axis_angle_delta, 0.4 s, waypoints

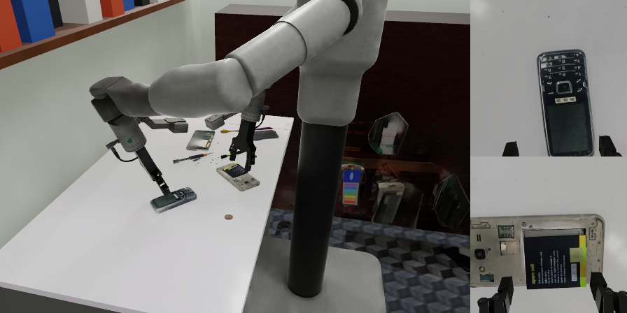R 225 67 36, 14 18 -97, 75 -66 -1, 70. L 393 272 61, -24 -25 -94, -72 70 0, 72. Camera 4 1042 616, 21 -85 -49, -97 -24 1

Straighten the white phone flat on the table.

right position: 0.6 0.0 -1.9; rotation: -1.00 -0.08 -0.04 1.1; gripper: 7.0
left position: 0.0 0.0 0.0; rotation: -0.22 -0.65 0.73 0.1
